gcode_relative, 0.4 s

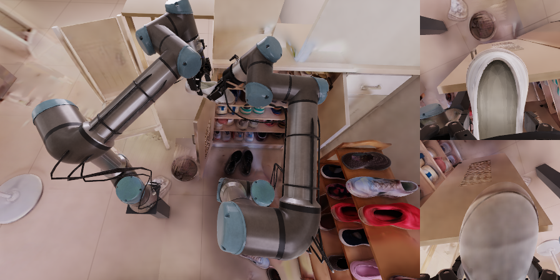R 361 -63 280, 24 52 -82, -91 42 0, 79. L 376 -26 283, -12 -27 -96, 91 -42 0, 76. Camera -199 -47 860, 48 -1 -87, 2 -100 2

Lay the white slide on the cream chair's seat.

T1 G91 G1 X0.9 Y-1.2 Z-0.4 A-0.3 B-0.2 C-0.1 S87.6
T2 G91 G1 X-1.1 Y0.7 Z0.1 A0.0 B0.0 C0.0 S35.3
